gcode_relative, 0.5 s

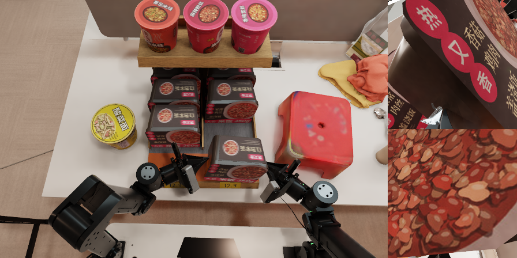R 270 -167 115, 69 71 -18, 45 -22 86, 0. L 276 20 125, 43 -90 -2, -71 -32 -62, 0. Camera 60 46 873, 39 1 -92, 3 -100 0

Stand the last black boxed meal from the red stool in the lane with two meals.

T1 G91 G1 X6.3 Y-13.5 Z-16.6 A-1.2 B1.5 C-4.0 S0.0
T2 G91 G1 X5.2 Y10.5 Z-22.6 A2.2 B2.3 C2.7 S0.0
